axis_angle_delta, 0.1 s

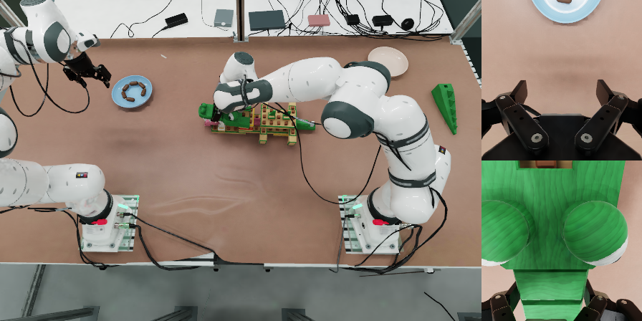R 427 116 88, 2 37 -93, -100 8 1, 78. L 431 553 266, 0 1 -100, -2 -100 -1, 88. Camera -268 -27 1087, 42 2 -91, 0 -100 -2

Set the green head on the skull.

right position: -0.3 -2.2 -0.3; rotation: -0.48 0.08 0.88 1.2; gripper: 3.8
left position: 0.0 0.0 0.0; gripper: 8.9
